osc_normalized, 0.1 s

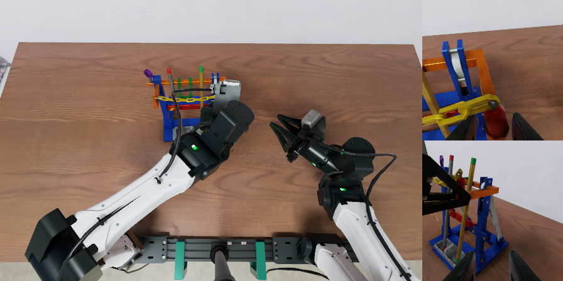R 310 -140 236, 69 71 -8, 72 -70 0, 26. L 365 -10 235, 85 -16 -50, -17 -99 3, 28. Camera 60 34 796, 34 -1 -94, 0 -100 1

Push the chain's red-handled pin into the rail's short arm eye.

[0.000, 0.000, 0.000, 0.000, 0.000, 0.000, 0.40, -0.050, 0.014, 0.036, -0.003, -0.003, -0.007, 0.38]
